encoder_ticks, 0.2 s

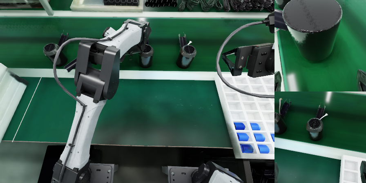R joints -26 67 68 -45 -30 -26, 322 -269 283, 77 17 -61, 21 -98 0, 98. L joints -20 148 127 -68 -57 -90, 513 159 72, 30 78 -55, 94 -35 1, 90. Camera 55 5 571, 45 3 -89, 3 -100 -1
1747,2812,2820,1530,1711,1748,98,1815,3730,3489,1271,1403,1018,90

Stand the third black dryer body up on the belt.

1747,2812,2820,1530,1711,1748,98,1818,3742,3501,1263,1366,1014,90
